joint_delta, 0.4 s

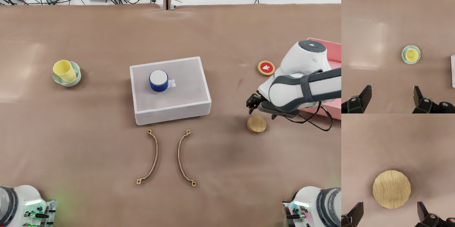R joints -13 5 32 -153 6 148 -151, 342 -374 53, -20 5 -98, 23 97 0, 84. L joints 1 -5 0 -93 -1 89 -1, 527 543 499, 2 1 -100, 3 -100 -1, 67. Camera 19 -15 867, 37 1 -93, 0 -100 0

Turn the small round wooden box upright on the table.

R514547483494450545525501 L500500500500500500500501
